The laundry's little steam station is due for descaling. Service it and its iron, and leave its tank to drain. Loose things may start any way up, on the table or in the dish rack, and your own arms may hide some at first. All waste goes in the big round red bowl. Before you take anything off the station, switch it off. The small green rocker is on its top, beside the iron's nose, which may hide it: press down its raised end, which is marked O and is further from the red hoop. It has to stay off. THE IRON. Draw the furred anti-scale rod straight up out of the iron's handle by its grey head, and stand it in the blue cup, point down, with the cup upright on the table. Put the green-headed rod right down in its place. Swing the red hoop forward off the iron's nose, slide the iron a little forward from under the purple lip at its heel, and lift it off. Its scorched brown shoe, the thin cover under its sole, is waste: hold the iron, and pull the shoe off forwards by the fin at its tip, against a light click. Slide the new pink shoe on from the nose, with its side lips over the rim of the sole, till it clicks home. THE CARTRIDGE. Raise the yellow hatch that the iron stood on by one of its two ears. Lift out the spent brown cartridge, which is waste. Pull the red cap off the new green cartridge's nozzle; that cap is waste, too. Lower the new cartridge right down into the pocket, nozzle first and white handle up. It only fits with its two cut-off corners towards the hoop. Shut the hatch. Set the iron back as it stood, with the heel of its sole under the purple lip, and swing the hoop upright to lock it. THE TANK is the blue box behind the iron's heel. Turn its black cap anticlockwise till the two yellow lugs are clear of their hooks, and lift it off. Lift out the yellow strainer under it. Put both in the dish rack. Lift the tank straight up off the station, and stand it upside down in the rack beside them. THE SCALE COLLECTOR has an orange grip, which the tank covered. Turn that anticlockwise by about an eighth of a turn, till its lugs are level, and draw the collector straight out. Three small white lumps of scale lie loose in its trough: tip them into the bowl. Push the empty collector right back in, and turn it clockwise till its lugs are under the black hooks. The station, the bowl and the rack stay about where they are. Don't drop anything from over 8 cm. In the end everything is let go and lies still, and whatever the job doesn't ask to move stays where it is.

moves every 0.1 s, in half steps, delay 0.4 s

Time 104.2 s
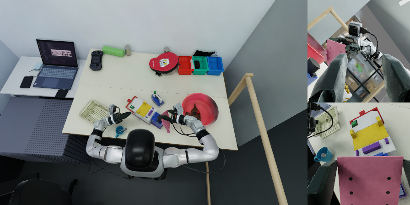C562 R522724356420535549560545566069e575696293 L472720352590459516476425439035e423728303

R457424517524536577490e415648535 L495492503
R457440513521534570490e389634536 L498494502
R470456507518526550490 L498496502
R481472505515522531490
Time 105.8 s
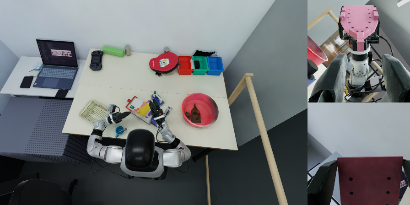C562 R503698365461450577525575561069e552739300 L471719353589457515475425438035e424729303

hold
L512494502
L523488506
L536476506
L541470507
L540472505
L536474504
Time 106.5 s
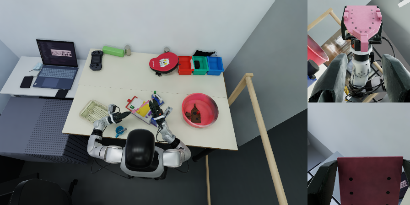C562 R503698364460450577525575562068e552739300 L472719353589458516476425439035e424730304

L522482502502502500465
L510488500502502500465e509508506
L505494497502502500479e508508501
L504496499502500500492
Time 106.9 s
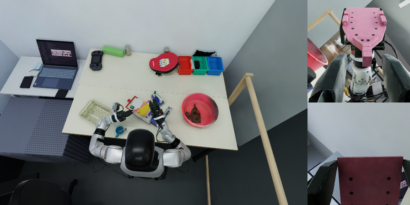C562 R503698364460450577525575562068e553739300 L479715355589458517476425439035e426731305

L502496498502500500492
L502498498500500500492
hold
hold
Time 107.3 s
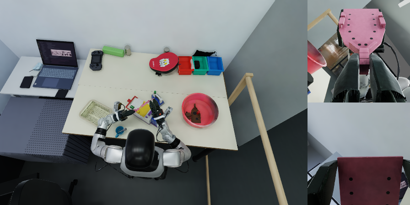C562 R504698365461450577525575562068e553739300 L480714355589458516476425439009e427732306

hold
hold
R498502500500500500514
R498502500500500500514
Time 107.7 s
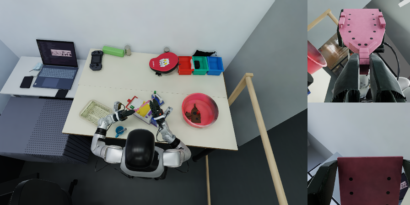C562 R504697364461449577525575562068e553739300 L480714355589458516476425438009e427732306

R500500500500500500510
R508500503
R514510490 L494504497509500506492
R518518475 L491510492516500513492
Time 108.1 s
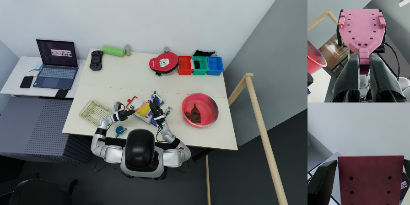C562 R503697364460449576524574562075e552739300 L480714355589458516476425438009e427732306

R528522480499500492500 L484524489533494532492
R532520491501498482500 L478532484545492544492
R551536523496494461500 L471540479558490554492
R563552545493492444500 L467542476565492559492
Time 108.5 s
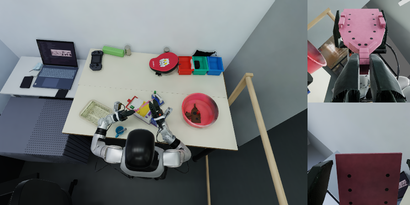C562 R505700363461450577525575561080e555738298 L480714354591460514478427436009e426731305

R572574569490492427500 L465544476569492562492
R570580577489492421500 L467542478571492562492e479482456
R562592581487492417466 L469538481567492558492
R556604580488494415466e499464555 L468534483564492555492
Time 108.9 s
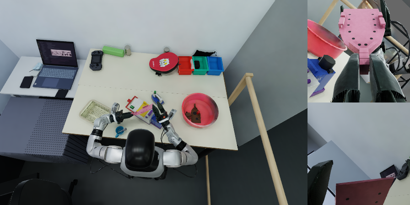C562 R510705363450458576537569562080e562733294 L476720351597480511497441420009e423728302

R541618580486494413479e481482566 L473524489549494545492
R535626581486494411500 L481516495539494533492
R522618577488494415500 L488506502523496518492
R515624571487496419500 L491502503513498510492
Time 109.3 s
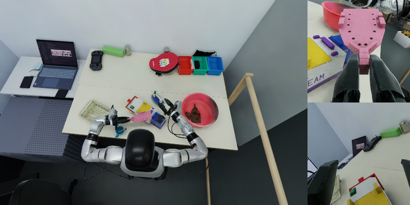C562 R519721376430496572563544564051e569719301 L470730345598514514517480403009e419725294

R515598555490500438500 L493500505505498505492
R509568542495500455500 L495500503
R518534523498506475500 L495500503
R515508517502506490500 L495500503
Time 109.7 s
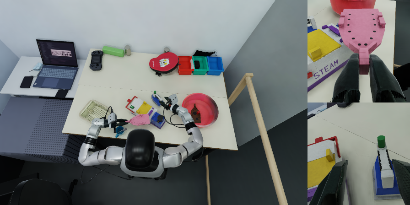C562 R520738388432531566572516567048e564717313 L468732344595524518519497402009e417724290

R514492511 L495502503
R510488512 L497502504
R509486510 L498502502
R509486510
